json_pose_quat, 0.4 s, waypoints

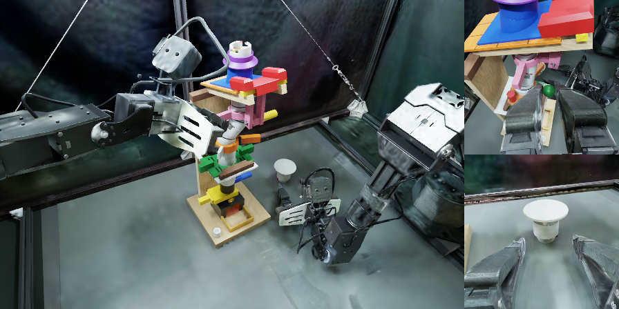R 209 -185 30, 98 -17 -8, -17 -98 0, 53. L 171 25 314, 30 -86 -42, -93 -36 8, 12. Camera -225 189 633, 67 -32 -67, -42 -91 1
{"right": {"position": [0.209, -0.185, 0.030], "rotation": [0.059, 0.731, -0.064, 0.676], "gripper": 0.053}, "left": {"position": [0.171, 0.025, 0.314], "rotation": [0.329, 0.708, -0.460, 0.424], "gripper": 0.012}}

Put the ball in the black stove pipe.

{"right": {"position": [0.209, -0.185, 0.029], "rotation": [0.059, 0.732, -0.065, 0.676], "gripper": 0.054}, "left": {"position": [0.208, 0.035, 0.411], "rotation": [0.319, 0.698, -0.439, 0.468], "gripper": 0.008}}
